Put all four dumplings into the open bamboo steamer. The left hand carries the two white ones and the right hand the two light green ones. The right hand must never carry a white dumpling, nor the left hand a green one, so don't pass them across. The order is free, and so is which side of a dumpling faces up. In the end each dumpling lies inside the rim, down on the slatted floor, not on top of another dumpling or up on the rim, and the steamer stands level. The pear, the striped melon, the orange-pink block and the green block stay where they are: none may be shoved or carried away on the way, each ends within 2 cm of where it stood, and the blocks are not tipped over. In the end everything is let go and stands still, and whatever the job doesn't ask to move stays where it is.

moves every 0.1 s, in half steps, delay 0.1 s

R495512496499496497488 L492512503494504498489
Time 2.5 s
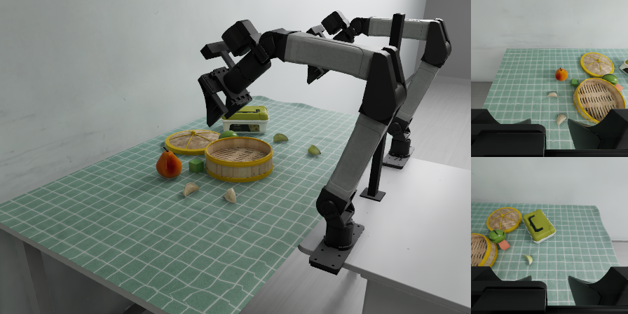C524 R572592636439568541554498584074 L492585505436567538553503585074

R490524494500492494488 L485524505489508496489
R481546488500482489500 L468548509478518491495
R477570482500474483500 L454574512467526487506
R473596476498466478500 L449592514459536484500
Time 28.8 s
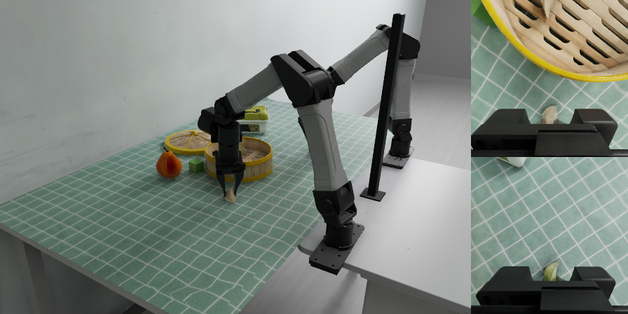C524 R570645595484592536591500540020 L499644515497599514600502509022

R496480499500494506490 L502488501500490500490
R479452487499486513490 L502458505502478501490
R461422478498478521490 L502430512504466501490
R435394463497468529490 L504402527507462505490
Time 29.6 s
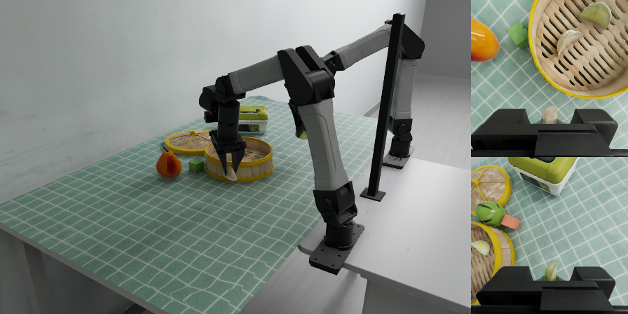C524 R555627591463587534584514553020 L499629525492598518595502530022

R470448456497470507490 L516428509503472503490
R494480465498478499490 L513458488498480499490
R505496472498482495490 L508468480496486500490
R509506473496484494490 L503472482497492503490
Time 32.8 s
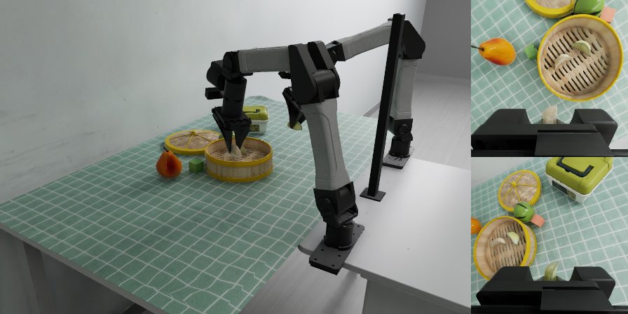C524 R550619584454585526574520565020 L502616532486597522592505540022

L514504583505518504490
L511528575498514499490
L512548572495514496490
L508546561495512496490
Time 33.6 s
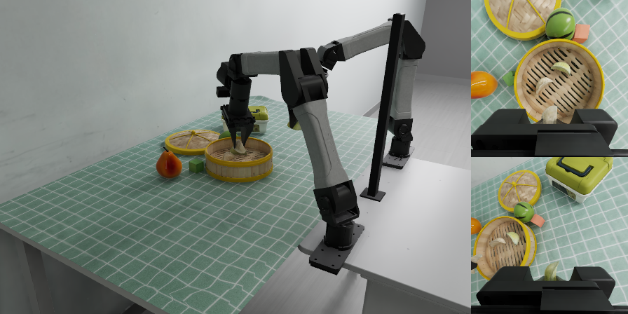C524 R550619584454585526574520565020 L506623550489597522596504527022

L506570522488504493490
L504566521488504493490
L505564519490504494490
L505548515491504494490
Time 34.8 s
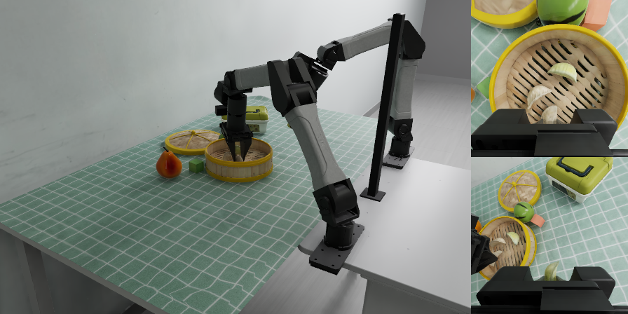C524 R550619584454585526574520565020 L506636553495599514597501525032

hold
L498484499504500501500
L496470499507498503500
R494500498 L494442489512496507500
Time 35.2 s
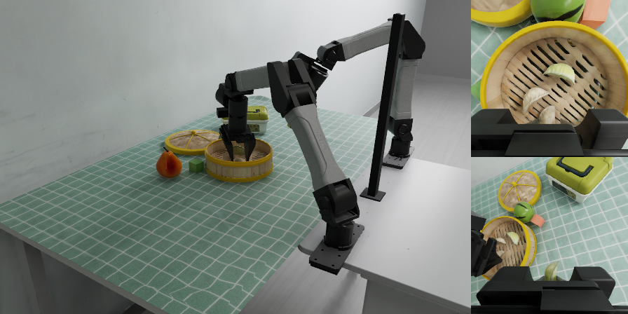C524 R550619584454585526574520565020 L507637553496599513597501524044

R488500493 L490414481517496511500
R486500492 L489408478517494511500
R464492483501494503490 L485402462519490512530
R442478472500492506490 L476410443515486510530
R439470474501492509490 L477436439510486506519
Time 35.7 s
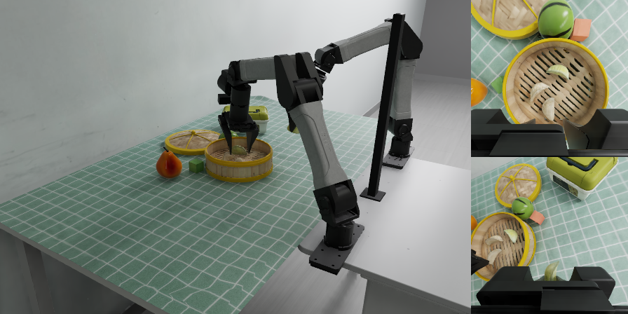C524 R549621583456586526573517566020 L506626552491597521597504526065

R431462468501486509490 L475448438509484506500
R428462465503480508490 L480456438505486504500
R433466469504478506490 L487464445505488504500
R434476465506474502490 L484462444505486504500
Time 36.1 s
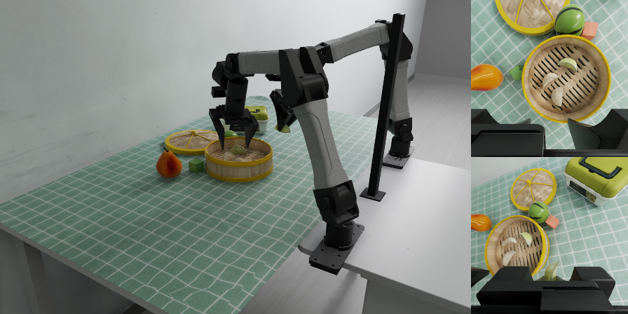C524 R537619577451584523568520571020 L503620545487596523595505532074

R435482463507470499490 L483460439507486505500
R442484468505474498490 L484464444505486504500
R446500468507472494490 L484464442505486504500
R451516467508470490490 L484466442505486504500
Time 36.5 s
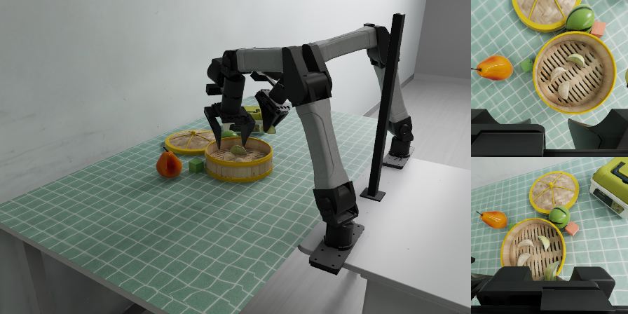C524 R526618571447583519559520579020 L500616539485596524593505537074

R457518472508474490490 L491472447503488503500
R467538476510472485490 L490472444505486504500
R477552482513472479490 L488470444505486504500
R483540489511476483490 L492474449505488504500
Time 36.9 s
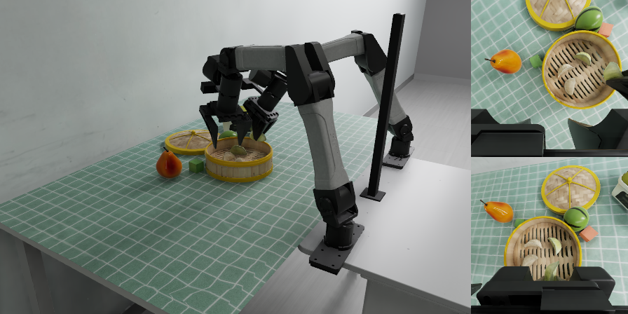C524 R518623567449585515549515586020 L497614534483596524590506542074

R494548493510474480490 L490472451505488504500
R503550497512472477490 L490474449505488504500
R501542498511470478490 L489474446505486504500
R501538498510468480490 L490474444505486504500
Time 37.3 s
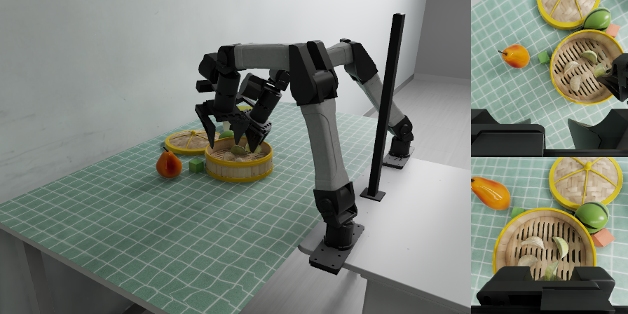C524 R515633565455588513540506591020 L495612529480595524588506547074

R508524501509474482490 L493474448505486504500
R507508503507478488490 L494474450505488504500
R506496502505486493490 L496478455505488504500
R504490501502490494490 L498480456503490503500
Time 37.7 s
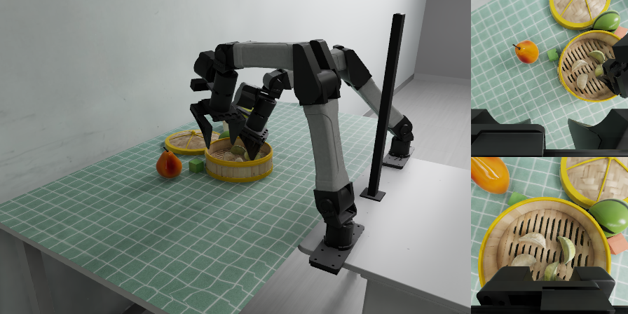C524 R516639565460591512530501595020 L492609523477594524585507552074

R504490501501494496490 L500482461503490503500
R504490501501496496490 L502482464503492503500
R503492503501496496525 L503482465503492503500
R501492503501498496525 L503482467503492503500
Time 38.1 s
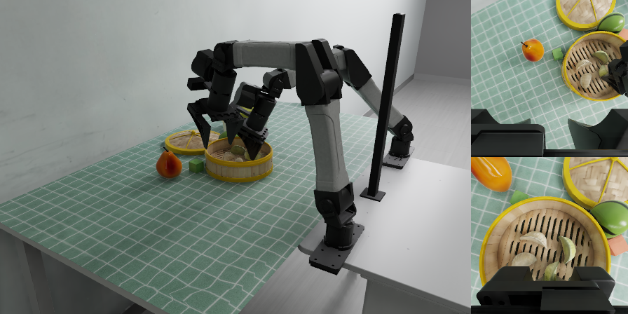C524 R516638565461591511528500596020 L491608520476594524583507555074

R502496501501498498524 L504484469503494503500
R504502501 L506486474501494503500
R506494502500500500500 L507488477
R504482501 L509490478
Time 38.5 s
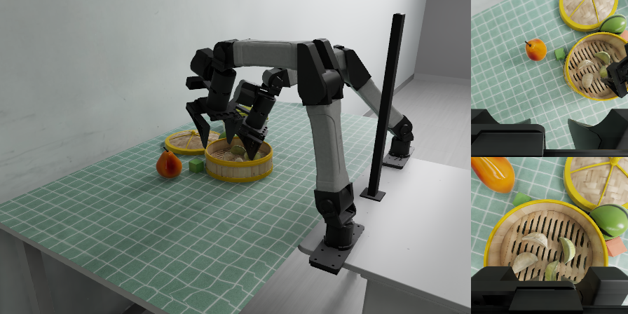C524 R516637565461591511526500596045 L491607519475594525582507556074

R507452503499500508500 L508490480
R509422504496500516500 L509490478
R507400503494500521500 L505488483
R521384506495500524529 L501492487
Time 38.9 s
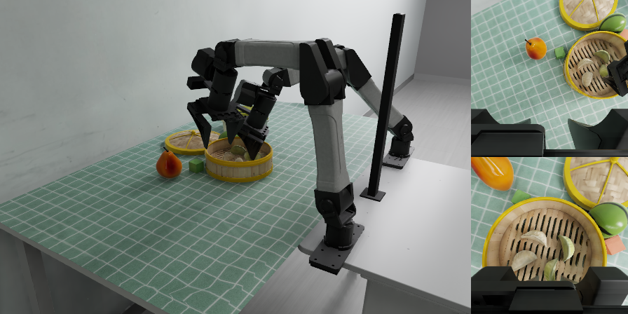C524 R517636565461592511526499597045 L492606518474593525582507557074

R526384506496502522529 L500498494
R533402509497502518518 L501506496
R529424507497502514500 L501506498
R531444508498502510500
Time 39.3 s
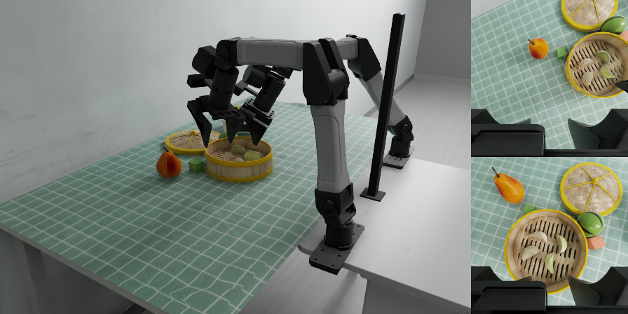C524 R520622565454588509526503597074 L492606516473593525581508558074

R527452507499502508500
R523458507499502508500
R521458506499502508500
R524456505498502510500
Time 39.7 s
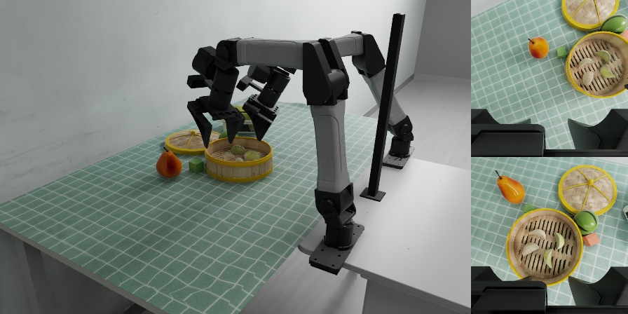C524 R522620566454588509526504597074 L492606516473593525581508558074

R524456505498502510500
R524454505498502510500
R520452504498502510500
R517458505498502510500
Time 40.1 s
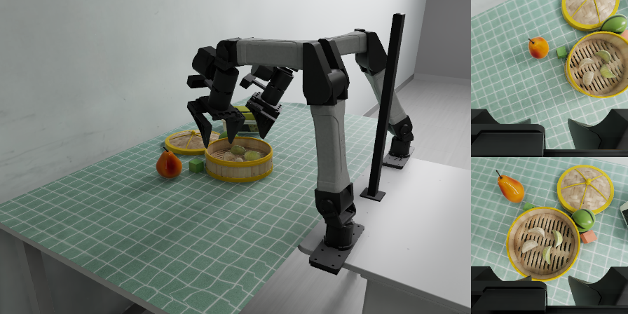C524 R525617566453588509526504597074 L492606516473593524581508558074

R516464504499502508500
R516470504499502508500
R512470503499502508500
R512470503499502508500
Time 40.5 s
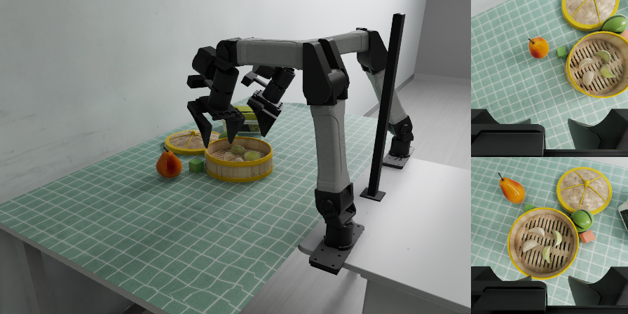C524 R526617567453588509526504597074 L492606516473593524581508558074

R507468503499502508500
R506468502498502510500
R502478501497502507500
R498490499
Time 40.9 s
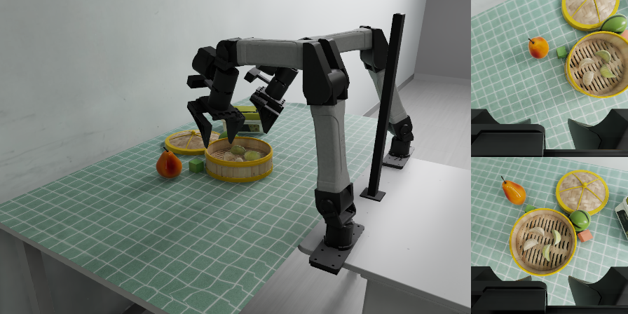C524 R527613567451587508525505597074 L492606516473593524581508558074

R493502497
R492506499
R492506499
R492506499
R492506499
R494506500
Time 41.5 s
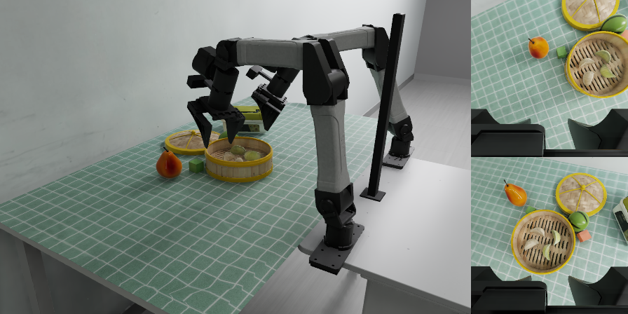C524 R528612567450586508525506597074 L492606516473593524581508558074

R496506500
R496508499
R498508499
R500508500
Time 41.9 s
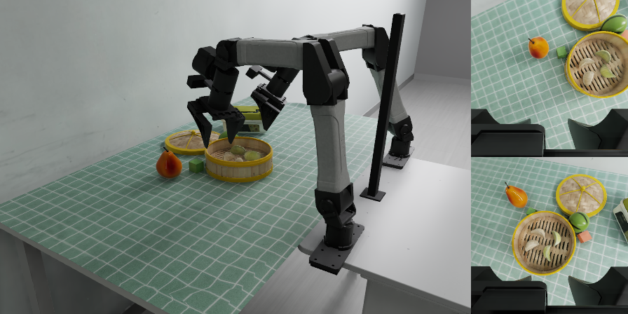C524 R527612567449586508526507596074 L492606516473593524581508558074

R500508500
R500508500
R500508500
R500508500
R500506500
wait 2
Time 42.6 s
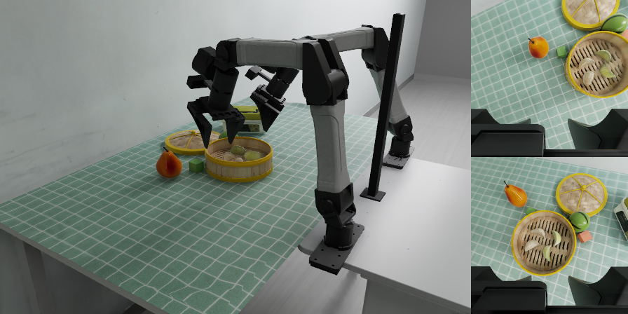C524 R527613567450586508526506596074 L492606516474593524581508558074

hold
hold
hold
hold
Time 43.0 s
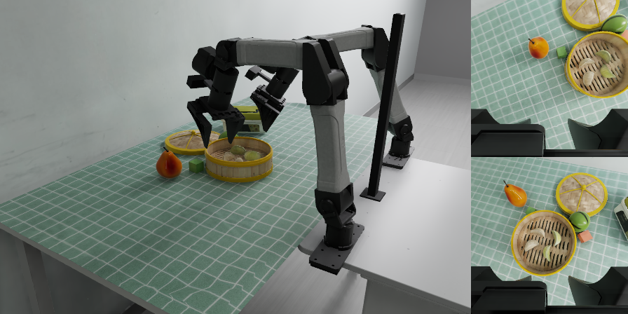C524 R527613567450586508526506596074 L492606516473593524581508558074

hold
hold
hold
hold
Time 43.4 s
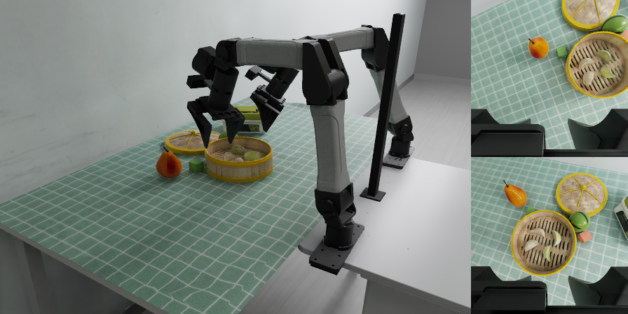C524 R527613567450586508526506596074 L492606516473593524581508558074

hold
hold
hold
hold
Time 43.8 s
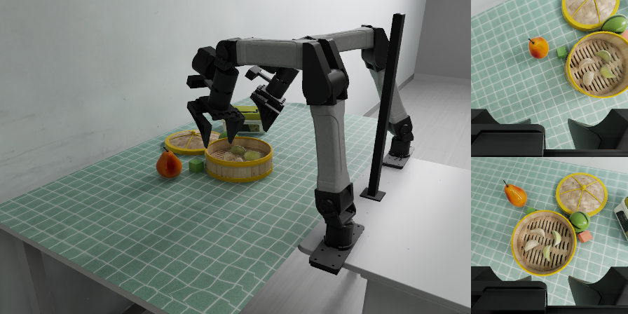C524 R527613567450586508526506596074 L492606516473593524581508558074

done
